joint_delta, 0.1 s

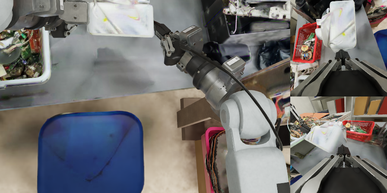R joints -57 66 25 89 20 -23 -31, 607 -161 130, 76 52 -39, 52 -85 -12, 0. L joints 12 -64 24 -77 6 27 57, 608 -11 136, 31 -50 -81, -95 -6 -32, 0. Camera 293 1 849, 19 -19 -96, -2 -98 19

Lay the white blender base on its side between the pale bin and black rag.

R489503499531511496489500 L516503484462485478487500
